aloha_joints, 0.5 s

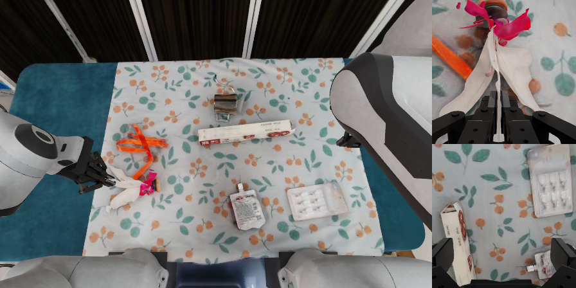R joints -1 -40 -1 -153 0 113 44, 332 -258 297, -1 1 -100, -100 1 1, 85. L joints -1 -7 34 -162 -21 130 92, 254 338 80, -15 -48 -86, -99 1 17, 3. Camera 65 25 839, 37 0 -93, 0 -100 0
[-0.022, -0.117, 0.597, -2.819, -0.361, 2.273, 1.610, 0.04, -0.018, -0.694, -0.010, -2.678, 0.005, 1.976, 0.766, 1.00]

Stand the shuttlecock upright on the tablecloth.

[0.025, -0.419, 0.403, -2.902, -0.059, 2.225, 1.146, 0.01, -0.018, -0.694, -0.010, -2.678, 0.005, 1.976, 0.766, 1.00]
